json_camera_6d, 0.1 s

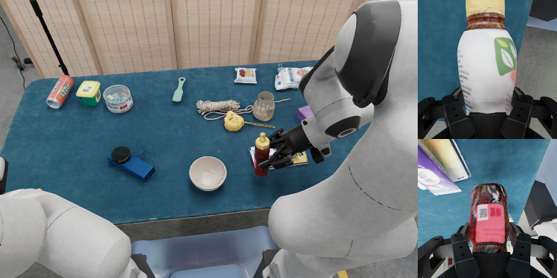R 167 57 919, -76 45 46, -3 70 -72, 52. L -596 197 854, 0 62 79, 30 75 -59, 56. Camera 871, 0 -62 -79
{"right": {"position": [0.167, 0.057, 0.919], "rotation": [0.645, 0.559, 0.521, -0.026, 0.697, -0.716], "gripper": 0.052}, "left": {"position": [-0.596, 0.197, 0.854], "rotation": [0.953, -0.238, 0.187, 0.303, 0.749, -0.590], "gripper": 0.056}}

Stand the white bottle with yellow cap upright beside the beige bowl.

{"right": {"position": [0.141, 0.066, 0.926], "rotation": [0.575, 0.468, 0.671, 0.102, 0.772, -0.627], "gripper": 0.012}, "left": {"position": [-0.596, 0.197, 0.854], "rotation": [0.953, -0.238, 0.187, 0.303, 0.749, -0.590], "gripper": 0.017}}
